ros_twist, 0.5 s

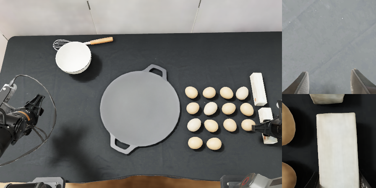R 220 -438 24, 34 -1 -94, -2 -100 0, 32. L 236 351 120, 40 17 -90, 81 -53 25, 42. Camera -2 -8 866, 38 2 -92, -1 -100 -2

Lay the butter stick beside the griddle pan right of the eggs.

right_twist: {linear: {x: 0.001, y: 0.001, z: 0.064}, angular: {x: -0.06, y: -0.07, z: -0.02}}
right_gripper: {position: 0.047}
left_twist: {linear: {x: 0.000, y: 0.000, z: 0.000}, angular: {x: 0.00, y: 0.00, z: 0.00}}
left_gripper: {position: 0.042}
